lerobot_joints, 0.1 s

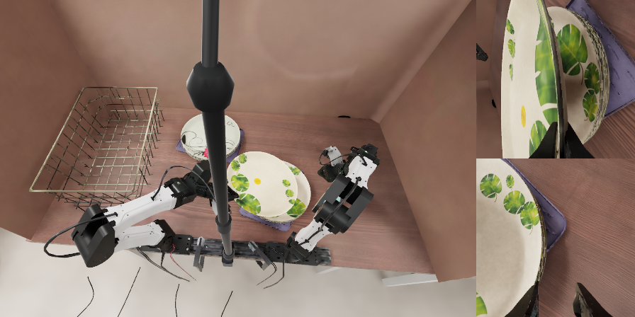R joints -36 96 72 -58 -31 -61, 318 -370 139, 40 34 -85, 47 -88 -13, 21. L joints -44 60 34 -16 30 100, 165 -15 164, 15 -80 -58, -33 51 -79, 4. Camera -180 -30 964, 54 2 -84, 8 -100 2
{"right_j1.pos": -35.8, "right_j2.pos": 95.9, "right_j3.pos": 72.2, "right_j4.pos": -57.8, "right_j5.pos": -31.3, "right_j6.pos": -60.9, "right_grip.pos": 21, "left_j1.pos": -43.8, "left_j2.pos": 60.5, "left_j3.pos": 33.7, "left_j4.pos": -15.5, "left_j5.pos": 30.0, "left_j6.pos": 100.1, "left_grip.pos": 4}

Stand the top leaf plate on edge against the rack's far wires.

{"right_j1.pos": -35.8, "right_j2.pos": 95.9, "right_j3.pos": 72.2, "right_j4.pos": -57.8, "right_j5.pos": -31.3, "right_j6.pos": -60.9, "right_grip.pos": 21, "left_j1.pos": -37.2, "left_j2.pos": 53.6, "left_j3.pos": 35.1, "left_j4.pos": -23.3, "left_j5.pos": 30.7, "left_j6.pos": 99.2, "left_grip.pos": 0}
